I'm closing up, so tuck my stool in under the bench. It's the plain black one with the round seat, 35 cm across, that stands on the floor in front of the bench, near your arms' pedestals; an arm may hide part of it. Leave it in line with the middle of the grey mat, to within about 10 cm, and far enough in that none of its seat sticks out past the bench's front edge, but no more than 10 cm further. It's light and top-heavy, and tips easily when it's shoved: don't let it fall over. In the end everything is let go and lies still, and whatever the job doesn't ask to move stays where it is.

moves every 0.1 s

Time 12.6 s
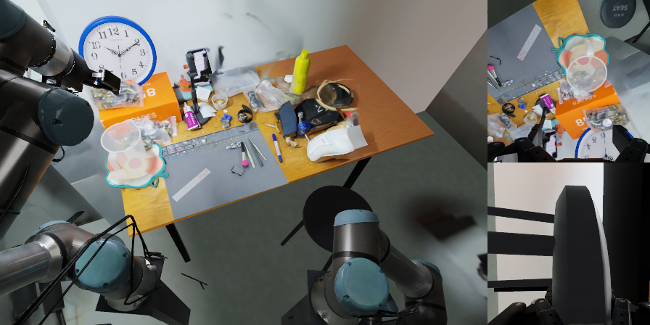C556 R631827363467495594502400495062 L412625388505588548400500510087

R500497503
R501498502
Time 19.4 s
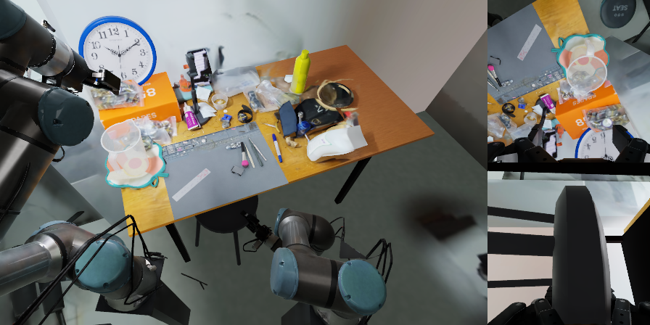C556 R502838399425495566504400497062 L412625388505588548400500510087

R500504500
R500504500
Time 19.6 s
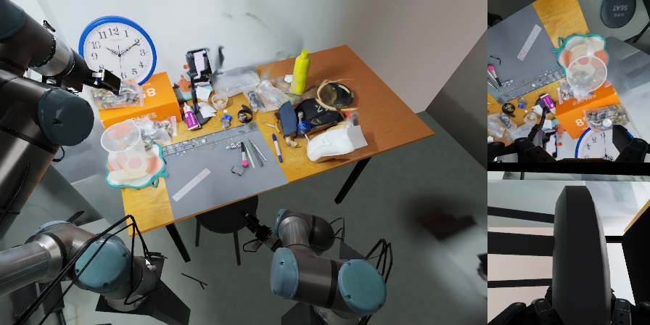C556 R502838399425495566504400496062 L412625388505588548400500510087

R500504500499500499490
R500504500499500498526
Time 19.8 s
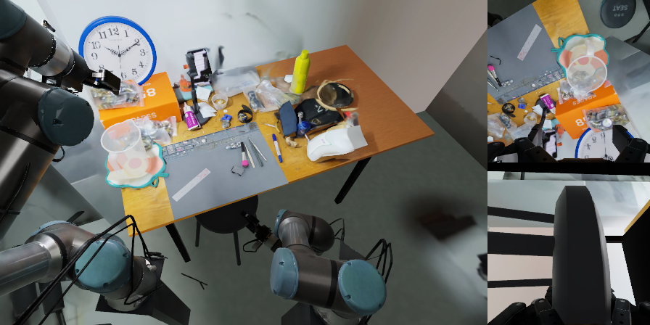C556 R502839399425495566504400497062 L412625388505588548400500510087

R500504500498500498526
R500503500498500498526
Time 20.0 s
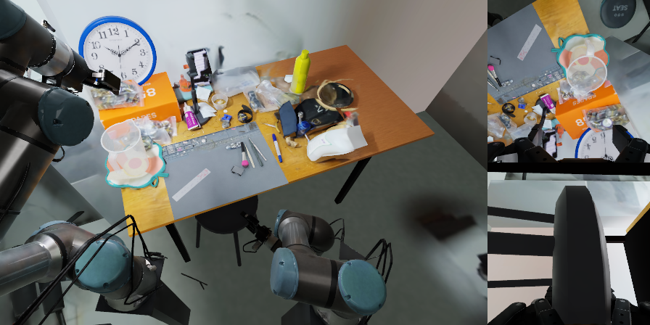C556 R501840399425496566503400497064 L412625388505588548400500510087

R500502501499500499526
R500501502499500499522
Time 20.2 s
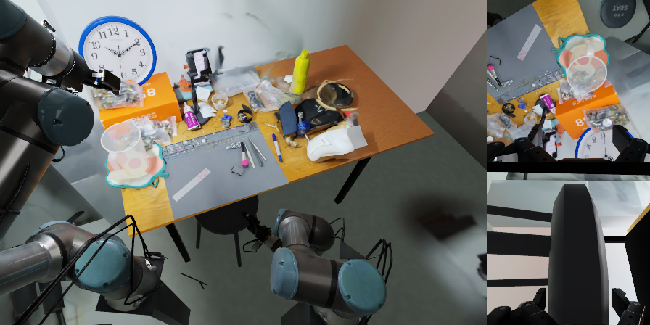C556 R501840399425497566502400498085 L412625388505588548400500510087

R500501501499500500506
hold
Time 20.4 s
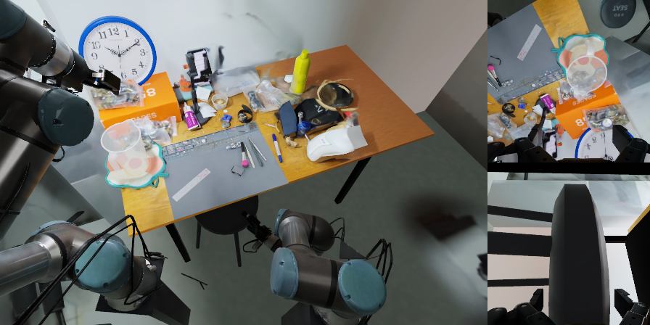C556 R501840399425497566502400498088 L412625388505588548400500510087

hold
hold
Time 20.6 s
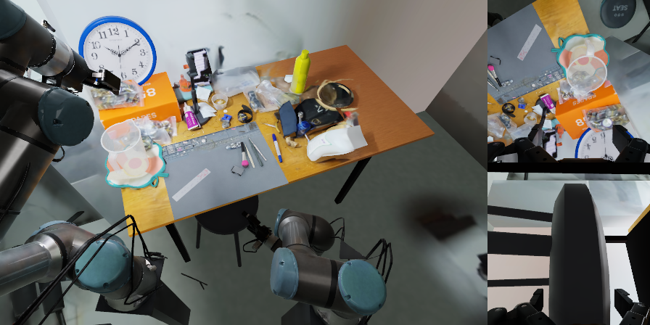C556 R502840399425497566502400498088 L412625388505588548400500510087

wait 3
R504500498
R514501494500499499500
R528503486
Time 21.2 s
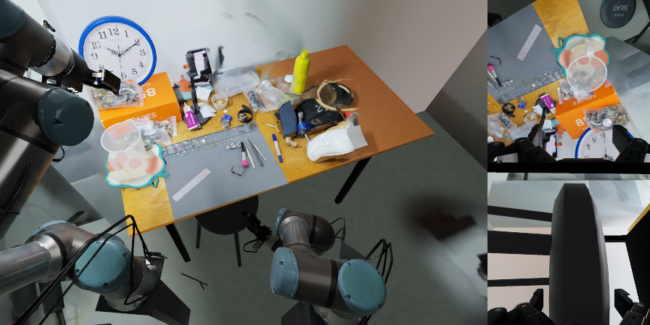C556 R503840399425497566502400499088 L412625388505588548400500510087

R542504477500497498500
R552504468500497498500
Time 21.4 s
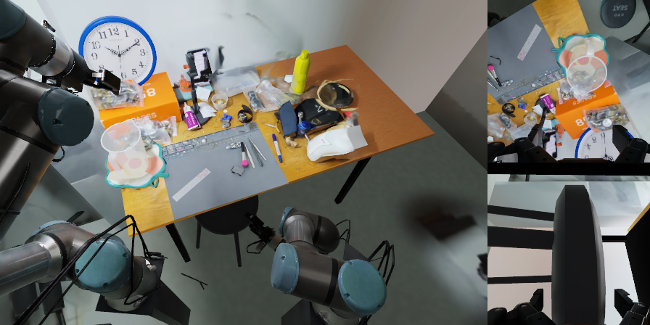C556 R507840397425498566502400499088 L412625388505588548400500510087

R555503458499496498500
R553501452499496498500
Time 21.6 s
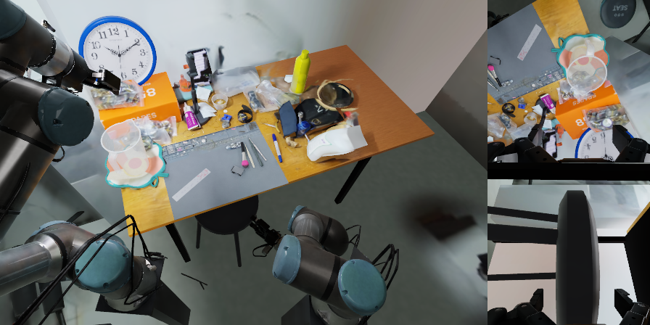C556 R514841392424499564501400499088 L412625388505588548400500510087

R546499451499497499500
R537497455499497499500
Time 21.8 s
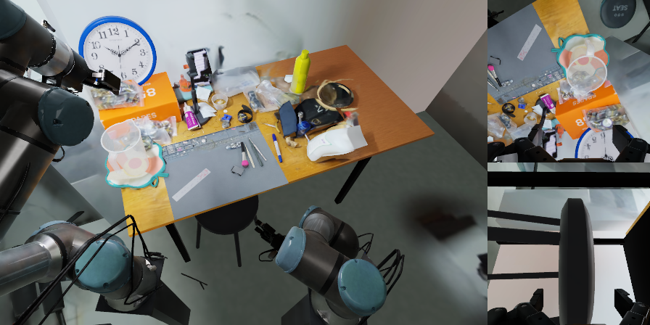C556 R520841386423500563500400500088 L412625388505588548400500510087

R526497464
R515498476
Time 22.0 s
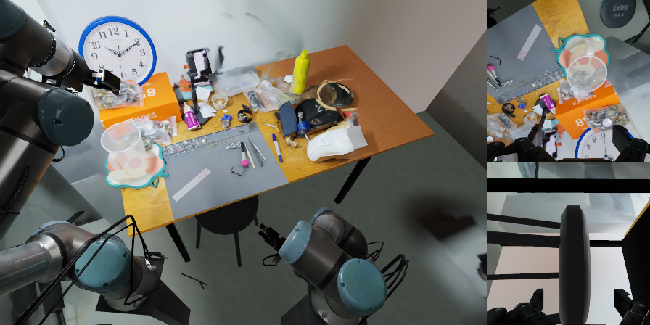C556 R524840381422500563500400500088 L412625388505588548400500510087

R508499485
R503500492
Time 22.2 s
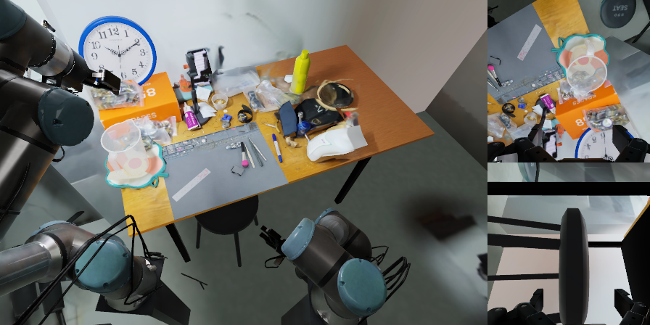C556 R525840379422500562500400500088 L412625388505588548400500510087

R501500495
R500500497
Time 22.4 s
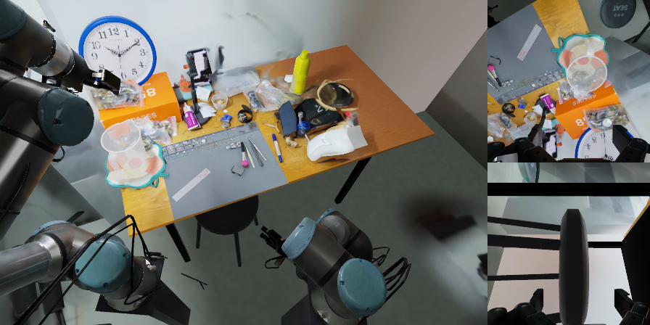C556 R525840379422500562500400500088 L412625388505588548400500510087

R499500498
hold
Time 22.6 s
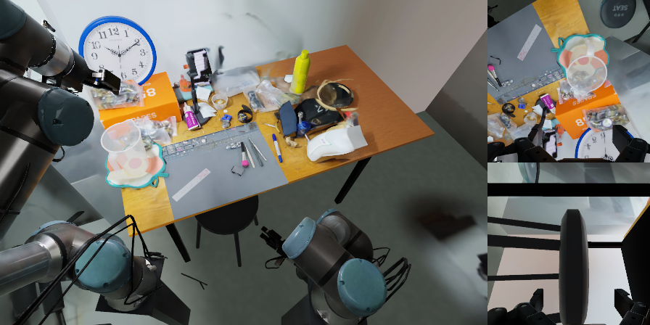C556 R525840379422500562500400500088 L412625388505588548400500510087

hold
hold
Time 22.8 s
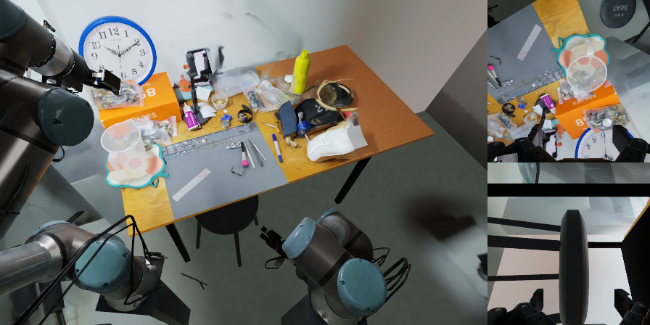C556 R525840379422500562500400500088 L412625388505588548400500510087

hold
hold
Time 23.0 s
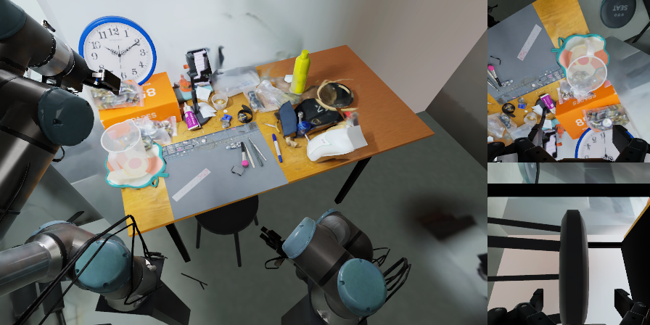C556 R525840378422500562500400500088 L412625388505588548400500510087

hold
hold
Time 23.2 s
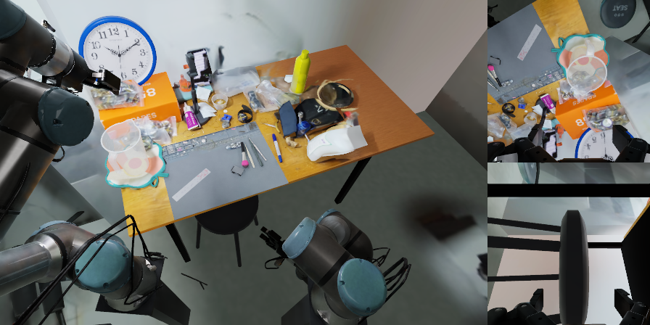C556 R525840378422500562500400500088 L412625388505588548400500510087

hold
hold
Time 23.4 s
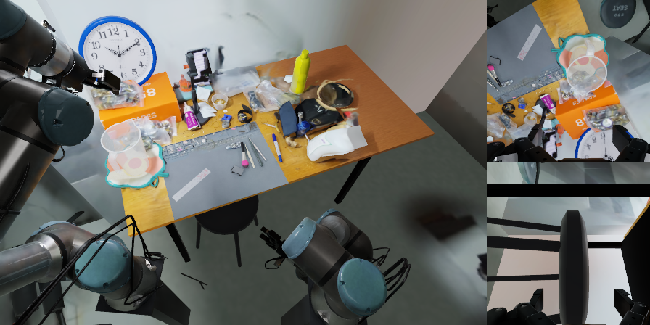C556 R525840378422500562500400500088 L412625388505588548400500510087

hold
hold
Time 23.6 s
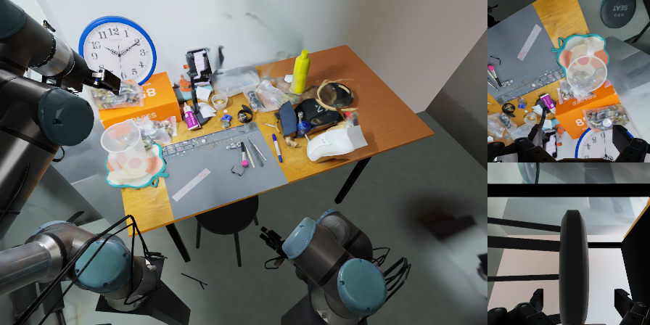C556 R525840378422500562500400500088 L412625388505588548400500510087

hold
hold
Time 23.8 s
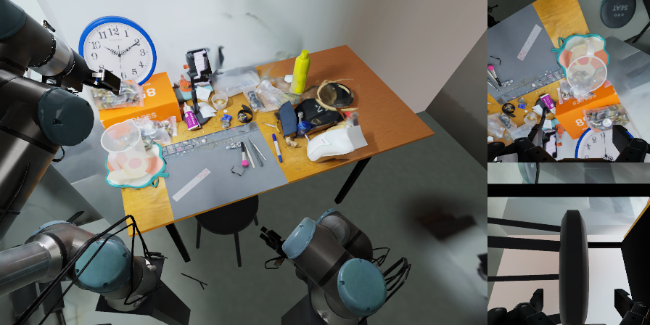C556 R525840378422500562500400500088 L412625388505588548400500510087

done
